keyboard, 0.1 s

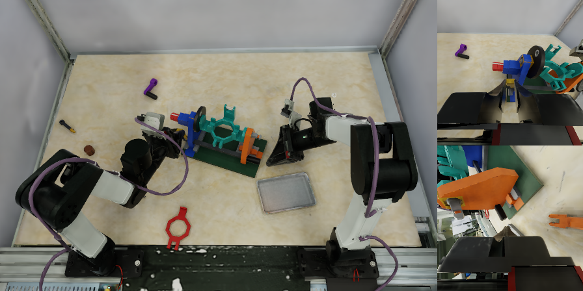R 114 899 446, -82 57 7, 57 79 21, 0. L -151 853 523, 40 12 91, 91 -21 -37, 19. Camera 953, -3 87 49, 100 4 0

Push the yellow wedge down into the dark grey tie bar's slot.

L> z13
